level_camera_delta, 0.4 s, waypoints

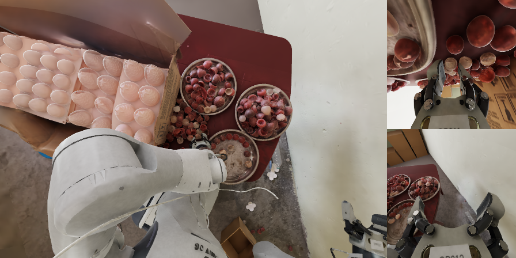R 501 407 -237, 28 29 91, 95 2 -30, 126. L 23 676 -71, -10 94 32, -99 -5 -15, 30. Camera 704, 0 100 -4, 100 0 0

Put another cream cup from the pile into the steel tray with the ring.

L500508504500500500501
